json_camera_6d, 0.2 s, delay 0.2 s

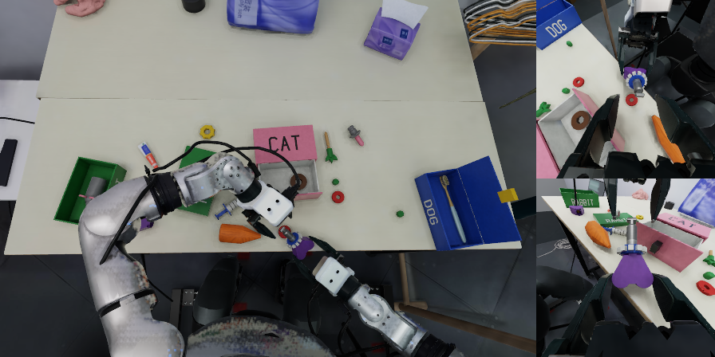R 80 155 636, -65 -51 56, 66 -74 10, 51. L 24 94 595, 53 65 54, -65 72 -24, 49. Camera 691, 3 -27 -96
{"right": {"position": [0.080, 0.155, 0.636], "rotation": [-0.361, -0.436, -0.824, 0.665, -0.740, 0.100], "gripper": 0.051}, "left": {"position": [0.024, 0.094, 0.595], "rotation": [0.545, 0.220, -0.809, -0.647, 0.724, -0.239], "gripper": 0.049}}

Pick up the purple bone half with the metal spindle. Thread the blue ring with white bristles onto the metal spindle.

{"right": {"position": [0.080, 0.155, 0.636], "rotation": [-0.360, -0.435, -0.825, 0.664, -0.741, 0.100], "gripper": 0.010}, "left": {"position": [0.047, 0.034, 0.579], "rotation": [0.684, 0.381, -0.622, -0.618, 0.756, -0.216], "gripper": 0.050}}
